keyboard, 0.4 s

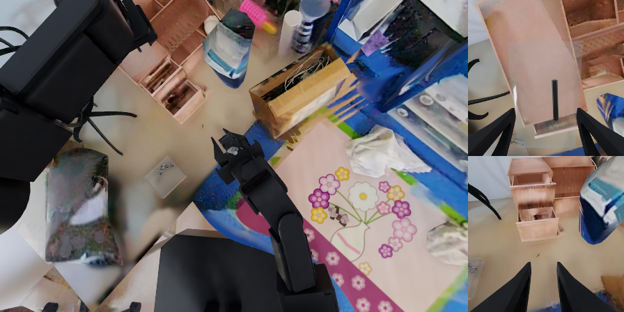R -67 529 130, -56 36 75, 80 0 60, 29. L -241 447 299, -12 97 19, 86 1 51, 68. Camera 630, -7 98 16, 100 7 0

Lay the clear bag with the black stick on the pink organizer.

R> a26 f16 w27 q4 L> a12 f14 w11 q7 x14
